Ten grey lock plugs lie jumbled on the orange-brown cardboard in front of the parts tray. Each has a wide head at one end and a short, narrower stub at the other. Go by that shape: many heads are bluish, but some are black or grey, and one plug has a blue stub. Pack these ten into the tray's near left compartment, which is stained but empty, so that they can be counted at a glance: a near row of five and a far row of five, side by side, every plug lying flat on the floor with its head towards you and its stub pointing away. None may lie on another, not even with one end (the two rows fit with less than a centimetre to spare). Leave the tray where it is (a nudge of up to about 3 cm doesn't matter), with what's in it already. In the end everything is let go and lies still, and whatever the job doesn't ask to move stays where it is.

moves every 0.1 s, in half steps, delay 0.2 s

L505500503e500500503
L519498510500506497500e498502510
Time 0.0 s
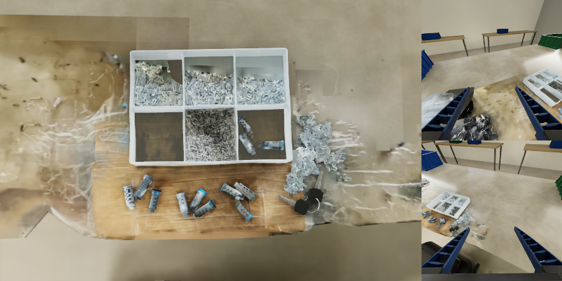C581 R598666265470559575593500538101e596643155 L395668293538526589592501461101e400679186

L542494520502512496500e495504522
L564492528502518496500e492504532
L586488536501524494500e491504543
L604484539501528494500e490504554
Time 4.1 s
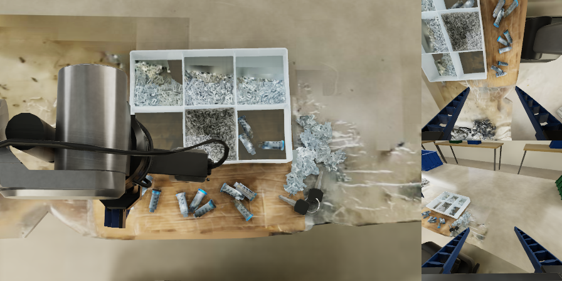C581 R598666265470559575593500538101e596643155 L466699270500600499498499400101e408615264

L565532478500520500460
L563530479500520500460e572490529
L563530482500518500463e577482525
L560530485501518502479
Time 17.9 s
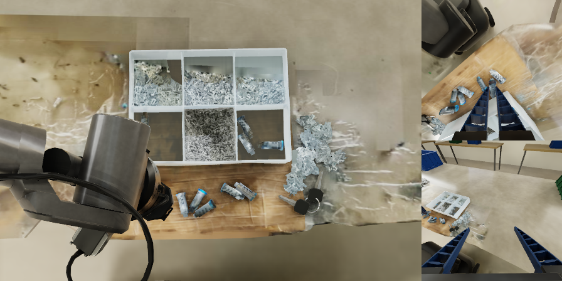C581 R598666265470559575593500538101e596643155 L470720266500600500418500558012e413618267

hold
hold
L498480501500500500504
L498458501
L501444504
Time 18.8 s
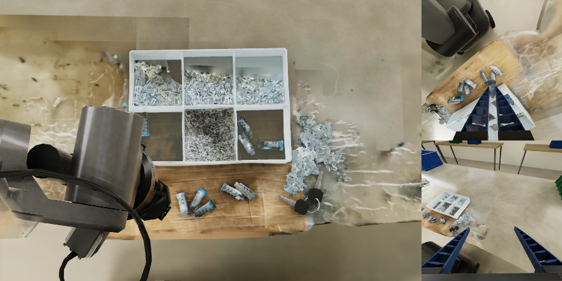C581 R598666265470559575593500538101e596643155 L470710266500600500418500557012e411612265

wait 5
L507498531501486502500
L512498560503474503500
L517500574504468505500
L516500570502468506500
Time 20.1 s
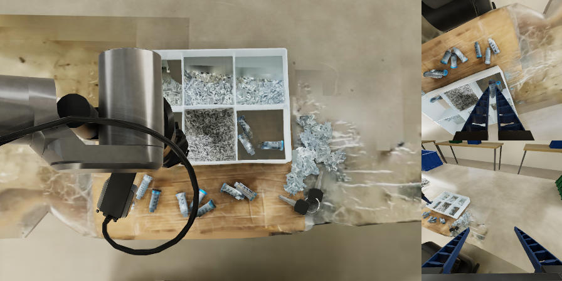C581 R598666265470559575593500538101e596643155 L473710284494600501404494528012e419613268

L502518524499468506500e533500509
L499522521499470506500e533500509
L498526517501478504500
L502528512500486503500
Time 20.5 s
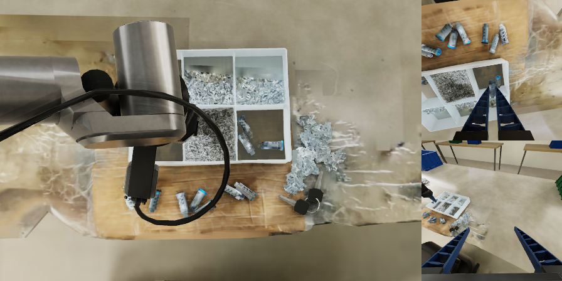C581 R598666265470559575593500538101e596643155 L474713290490600500401490505012e425615270

L499530506500494503500
L500530503
L498528501
L498524501
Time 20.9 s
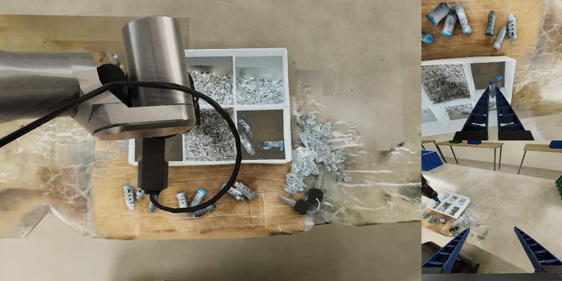C581 R598666265470559575593500538101e596643155 L474718292489599500401489500012e428617271

L493518501
L490512500
L484506500
L483502501
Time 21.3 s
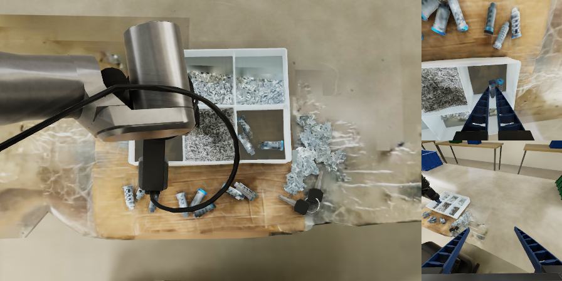C581 R598666265470559575593500538101e596643155 L473721292489599500401489499012e428619272

L489502499499500498514e485508497
L496504498e489510499
L499502498500500500496
L497502500500500500490
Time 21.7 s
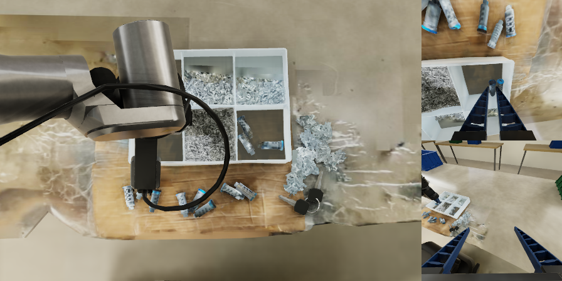C581 R598666265470559575593500538101e596643155 L471721292490599500401490499021e425619271

L499502498500500500494
hold
hold
hold
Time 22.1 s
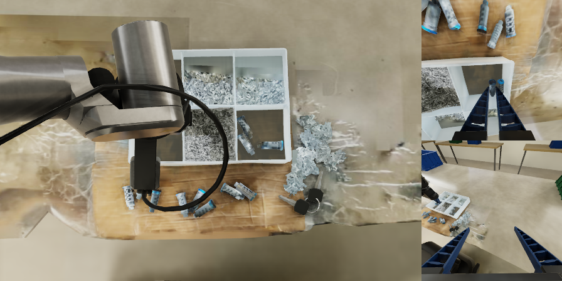C581 R598666265470559575593500538101e596643155 L471721292489599500401489499014e424619271

L503478497500500497500
L506452495501500494500
L512438496501500486500
L516440492502500480500
L510464497500500487500
L506486501
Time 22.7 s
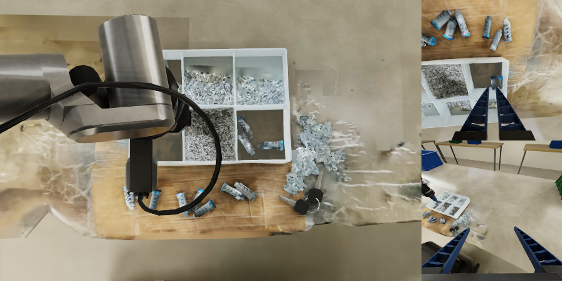C581 R598666265470559575593500538101e596643155 L473711290498600500400498499014e420615269

hold
hold
hold
L501498502500548500500
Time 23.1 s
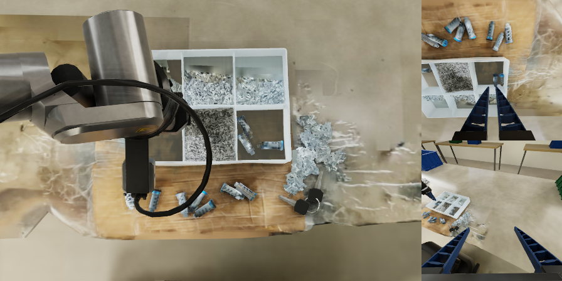C581 R598666265470559575593500538101e596643155 L473710290500600500400500499014e417614268

L500500500500594500500
L497500500500606500500
L499500498500608500500
L500500500502608499500
L500500500500608500500
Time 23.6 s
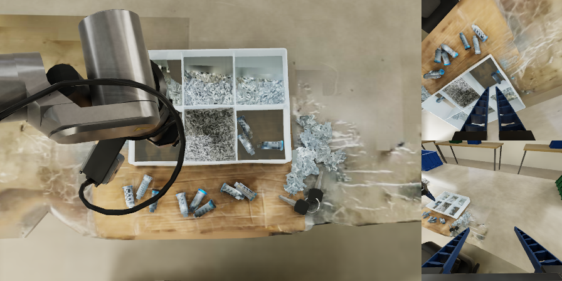C581 R598666265470559575593500538101e596643155 L474710290500600500428500569014e416614268

L500500472500576500514
L500500443500546500514
L499500429500540500508
L498500432500540500500
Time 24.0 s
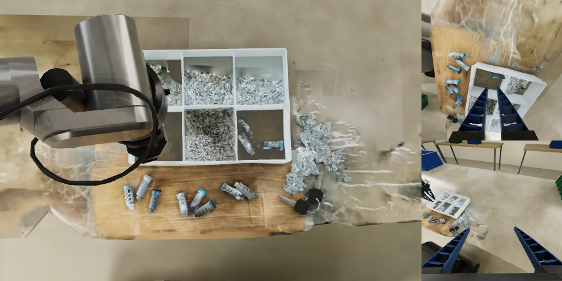C581 R598666265470559575593500538101e596643155 L474710284500600500479500598026e414614267

L499502442500540500500
L501504450500540500500
L500506462500538500500
L500508469500538500500
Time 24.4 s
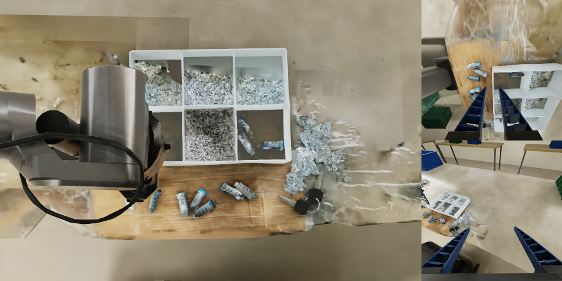C581 R598666265470559575593500538101e596643155 L474710272500600500508500600027e412614266

L499510473500538500500
L499514473500540500500
L501514476500540500500
L501514479500540500500
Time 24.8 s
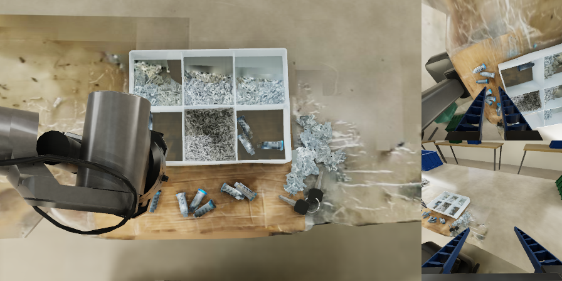C581 R598666265470559575593500538101e596643155 L474712267500600501536499593027e412614266

L500512484500540500500
L500510487497538500500
L500510490497538500500
L500510490500538500500
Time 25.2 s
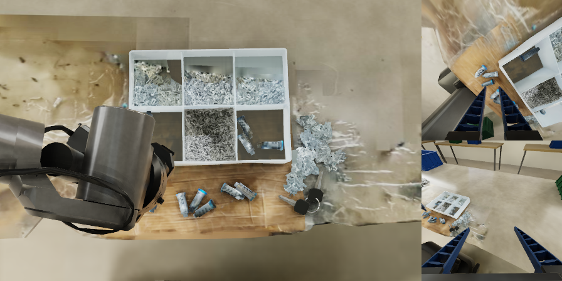C581 R598666265470559575593500538101e596643155 L474714263500600501561499579027e413615266

L501510492500538500500
L500510490500538500500
L501506494500522500500
L499506493500522500500
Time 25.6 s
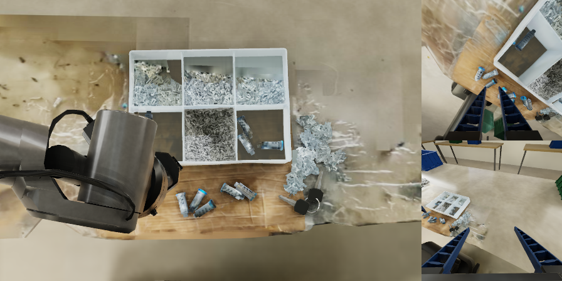C581 R598666265470559575593500538101e596643155 L474716262500600501581499559027e414616267

L501508492500532500500
L501506494500522500500
L501506494500524500500
L499508493500534500500
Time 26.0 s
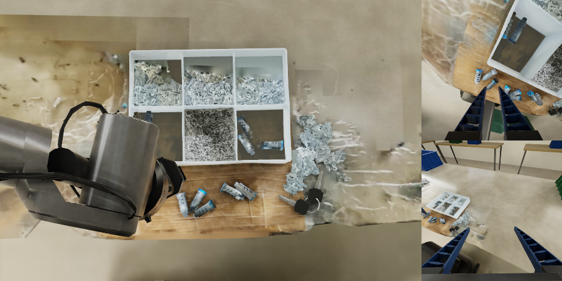C581 R598666265470559575593500538101e596643155 L474717261500600501591499542027e415616267

L501506494498522501500
L500502497498506501500
hold
hold
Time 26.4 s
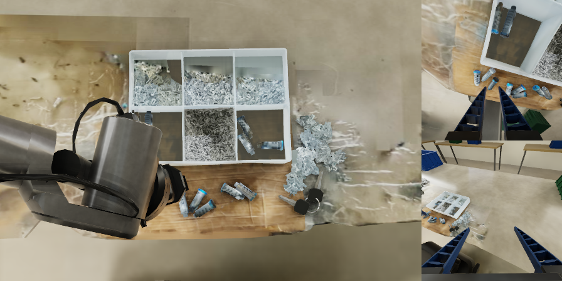C581 R598666265470559575593500538101e596643155 L474718260500600500595500531027e415616268

hold
L500510500
L502520499
L502522496
L500518497
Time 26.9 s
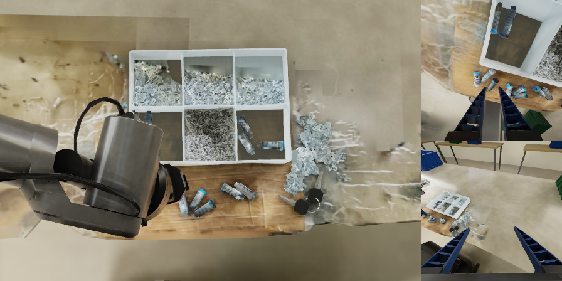C581 R598666265470559575593500538101e596643155 L474720260500600500595500531027e416617268

L500514500
L500514500
L502508499500500500481
L500504497500500500481
